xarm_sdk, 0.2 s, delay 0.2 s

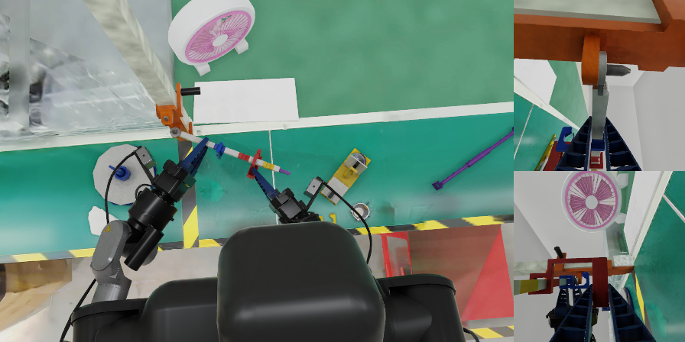R 299 -7 108, 83 56 -1, -3 1 -100, 18. L 365 102 182, 77 -63 -1, 6 6 100, 14. Camera 129 3 1147, 17 -1 -99, -8 -100 0
right.set_servo_cartesian([298.9, -7.4, 108.0, -90.9, 1.4, -55.8])
right.set_gripper_position(156)
left.set_servo_cartesian([365.0, 101.8, 181.9, 90.6, 5.0, 50.7])
left.set_gripper_position(121)

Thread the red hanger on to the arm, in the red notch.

right.set_servo_cartesian([300.8, -1.4, 107.7, -91.0, 1.4, -55.6])
right.set_gripper_position(0)
left.set_servo_cartesian([365.0, 101.9, 181.9, 90.6, 5.0, 50.8])
left.set_gripper_position(0)
